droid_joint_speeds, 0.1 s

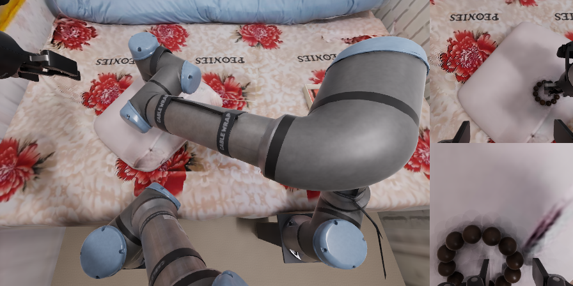R joints -32 -121 -82 -68 90 59, 475 198 119, 0 0 -100, -3 -100 0, 48. L joints -43 -53 -109 -86 71 41, 370 371 430, 48 2 -88, 2 -100 -1, 88. Camera 64 34 739, 40 -3 -91, -3 -100 2

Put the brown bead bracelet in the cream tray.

[0.01, 0.01, -0.03, 0.04, -0.02, 0.01, 0.90, 0.00, 0.00, 0.00, 0.00, 0.00, 0.00, 0.00]
